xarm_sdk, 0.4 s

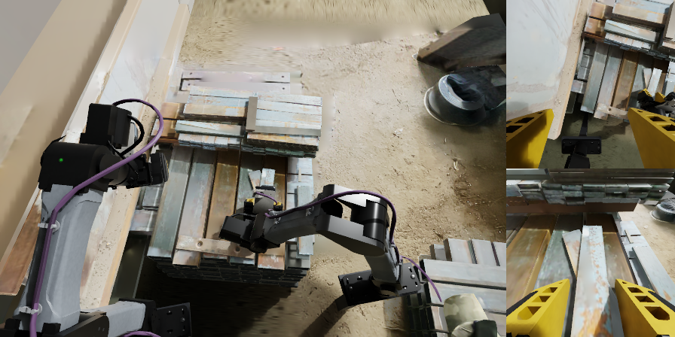R 279 -42 18, 81 -26 -53, -30 -95 2, 57. L 278 254 294, 45 1 -89, 1 -100 -1, 93. Camera -96 56 889, 50 -8 -86, -17 -99 0
right.set_servo_cartesian([278.9, -41.8, 18.0, 178.2, -58.1, -16.0])
right.set_gripper_position(524)
left.set_servo_cartesian([278.0, 254.3, 294.2, -179.3, -27.0, 0.1])
left.set_gripper_position(850)

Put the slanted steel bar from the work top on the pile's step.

right.set_servo_cartesian([278.9, -41.9, 20.0, 179.0, -58.2, -16.9])
right.set_gripper_position(527)
left.set_servo_cartesian([278.0, 254.3, 294.4, -179.3, -27.0, 0.1])
